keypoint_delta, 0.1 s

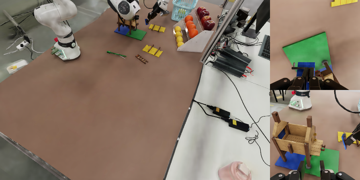R 12 629 1151, 14 60 79, 99 -2 -16, 30. L 162 708 1267, -48 88 1, -58 -31 -75, 8. Camera 862, 5 82 58, 100 -6 0

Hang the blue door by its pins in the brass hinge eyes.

R500500500 L496498478477482532464475524
